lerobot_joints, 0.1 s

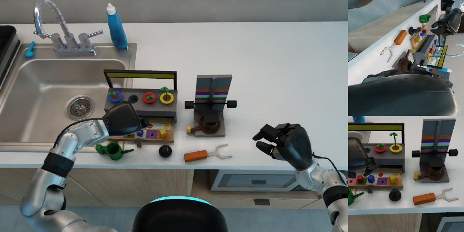R joints -32 -80 63 22 -17 -50 -71, 291 -193 122, 26 80 -54, 26 48 84, 23, tips -43 69 120, -38 99 115, -61 44 48. L joints -39 63 -33 8 43 -40 -3, 331 154 81, 9 1 -100, 25 -97 1, 27, tips 39 69 122, 40 103 117, 60 45 47. Camera 2 -2 722, 51 4 -86, 5 -100 -2
{"right_j1.pos": -32.4, "right_j2.pos": -80.4, "right_j3.pos": 63.1, "right_j4.pos": 22.0, "right_j5.pos": -16.6, "right_j6.pos": -50.4, "right_j7.pos": -70.8, "right_grip.pos": 24, "right_thumb_x.pos": -42.6, "right_thumb_y.pos": 69.4, "right_thumb_z.pos": 120.2, "right_index_x.pos": -37.6, "right_index_y.pos": 98.7, "right_index_z.pos": 115.4, "right_middle_x.pos": -60.7, "right_middle_y.pos": 44.1, "right_middle_z.pos": 48.5, "left_j1.pos": -38.7, "left_j2.pos": 62.9, "left_j3.pos": -32.8, "left_j4.pos": 7.7, "left_j5.pos": 43.2, "left_j6.pos": -40.4, "left_j7.pos": -3.3, "left_grip.pos": 28, "left_thumb_x.pos": 38.9, "left_thumb_y.pos": 69.3, "left_thumb_z.pos": 122.4, "left_index_x.pos": 39.9, "left_index_y.pos": 102.5, "left_index_z.pos": 116.6, "left_middle_x.pos": 60.3, "left_middle_y.pos": 44.6, "left_middle_z.pos": 47.5}

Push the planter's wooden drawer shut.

{"right_j1.pos": -32.4, "right_j2.pos": -80.4, "right_j3.pos": 63.1, "right_j4.pos": 22.0, "right_j5.pos": -16.6, "right_j6.pos": -50.4, "right_j7.pos": -70.8, "right_grip.pos": 29, "right_thumb_x.pos": -42.6, "right_thumb_y.pos": 69.8, "right_thumb_z.pos": 120.2, "right_index_x.pos": -37.6, "right_index_y.pos": 98.6, "right_index_z.pos": 115.3, "right_middle_x.pos": -60.7, "right_middle_y.pos": 44.1, "right_middle_z.pos": 48.4, "left_j1.pos": -39.6, "left_j2.pos": 62.8, "left_j3.pos": -34.6, "left_j4.pos": 5.9, "left_j5.pos": 53.8, "left_j6.pos": -46.2, "left_j7.pos": 5.0, "left_grip.pos": 26, "left_thumb_x.pos": 38.9, "left_thumb_y.pos": 69.4, "left_thumb_z.pos": 122.3, "left_index_x.pos": 39.6, "left_index_y.pos": 101.7, "left_index_z.pos": 116.4, "left_middle_x.pos": 60.3, "left_middle_y.pos": 44.6, "left_middle_z.pos": 47.5}
